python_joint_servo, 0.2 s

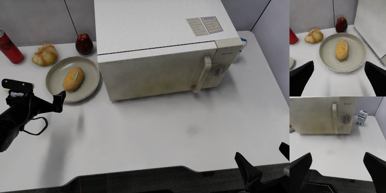R joints 4 -1 -27 4 64 -2, 102 -286 238, 85 12 -51, 12 -99 -4, 100. L joints -1 83 -28 27 -20 -17, 362 262 137, 81 -17 -56, -23 -97 -3, 100. Camera 28 -20 686, 47 -4 -88, -9 -100 0
right.servo_j([0.073, -0.012, -0.476, 0.065, 1.117, -0.032])
right.gripper.move(0.100)
left.servo_j([-0.020, 1.450, -0.483, 0.473, -0.357, -0.305])
left.gripper.move(0.100)

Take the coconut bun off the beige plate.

left.servo_j([-0.006, 1.602, -0.574, 0.534, -0.442, -0.332])
